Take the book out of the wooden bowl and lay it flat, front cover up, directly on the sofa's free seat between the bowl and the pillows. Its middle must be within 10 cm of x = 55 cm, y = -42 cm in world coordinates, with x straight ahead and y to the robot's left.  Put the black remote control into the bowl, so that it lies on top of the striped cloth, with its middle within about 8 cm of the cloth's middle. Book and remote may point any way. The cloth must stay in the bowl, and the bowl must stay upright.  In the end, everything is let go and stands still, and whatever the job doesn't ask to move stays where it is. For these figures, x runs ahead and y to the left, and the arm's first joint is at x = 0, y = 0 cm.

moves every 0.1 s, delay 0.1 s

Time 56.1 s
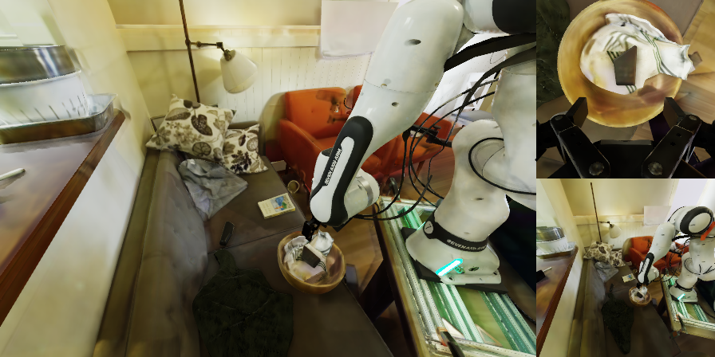C538 R546655362501600500575500566084e578489338

R497500502
R497500502
R498500502
R499500502
hold
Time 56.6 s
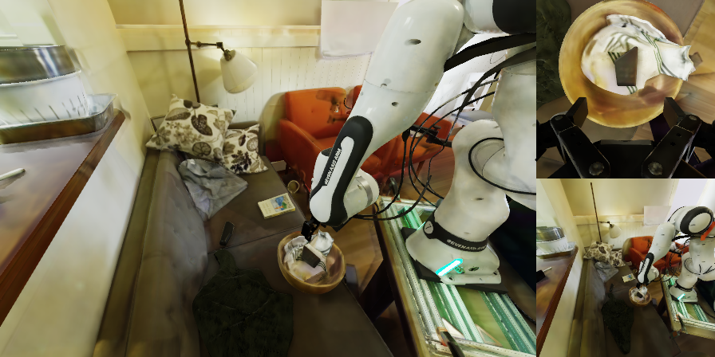C538 R545655362500600500575500566084e578489338

hold
hold
hold
hold
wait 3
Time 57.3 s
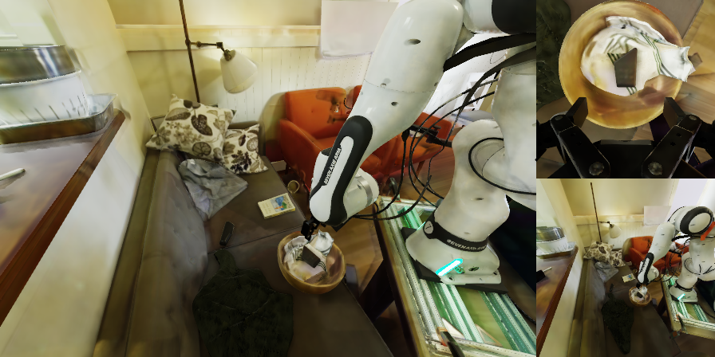C538 R545655363500600500575500566084e578489338

hold
hold
hold
hold
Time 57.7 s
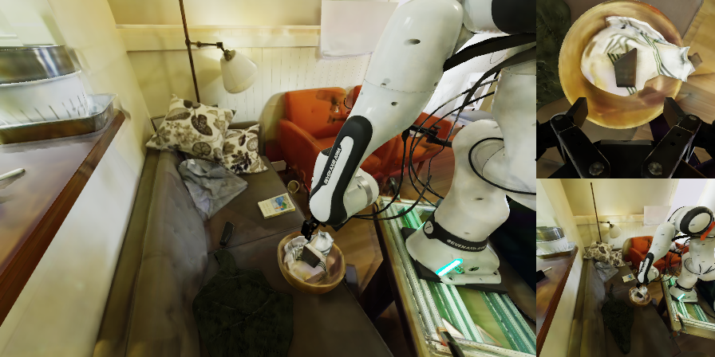C538 R545655363500600500575500566084e578489338

hold
hold
hold
hold
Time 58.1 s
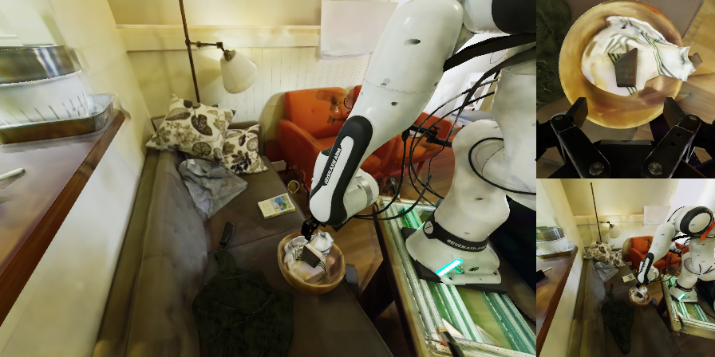C538 R545655362500600500575500566084e578489338

done
